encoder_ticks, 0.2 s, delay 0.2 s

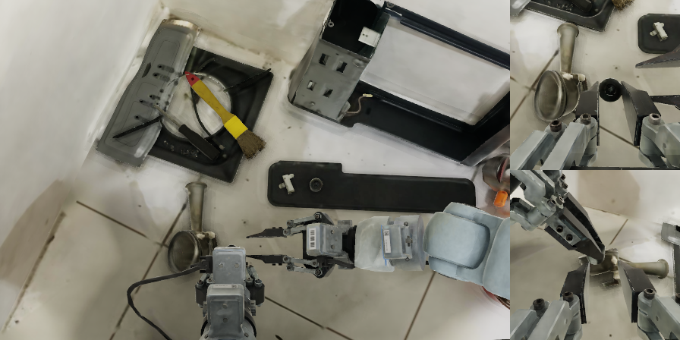R joints -33 54 -60 69 24 32 -20, 297 47 110, 7 93 -37, 99 -2 13, 26. L joints 69 -56 36 -105 -51 4 -62, 290 80 109, 67 -1 -74, 0 -100 1, 19. Camera 107 50 1188, 27 -1 -96, -2 -100 0
1672,2658,1362,2839,2324,2412,1815,26,2829,1408,2453,849,1472,2089,1348,19

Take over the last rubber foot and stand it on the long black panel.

1670,2664,1360,2824,2317,2438,1806,28,2829,1408,2453,849,1472,2089,1348,0
